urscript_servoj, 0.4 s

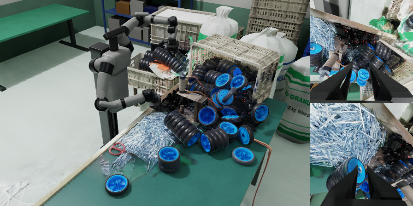R joints -24 38 -39 -124 -52 -63 -75, 333 15 183, 6 34 -94, -43 86 28, 24. L joints -109 97 -87 -101 -17 -79 -73, 232 392 424, 9 16 -98, -26 96 14, 44. Camera 1174 -1282 1287, -46 69 -56, 83 56 0
servoj([-0.4216, 0.6647, -0.6862, -2.1629, -0.9104, -1.0954, -1.3111]) # right
rq_move(187) # right
servoj([-1.8971, 1.6948, -1.5174, -1.7685, -0.2905, -1.3807, -1.2787]) # left
rq_move(131) # left

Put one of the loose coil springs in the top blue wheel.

servoj([-0.4284, 0.5474, -0.7528, -2.0451, -1.0186, -1.0555, -1.2652]) # right
rq_move(186) # right
rq_move(129) # left
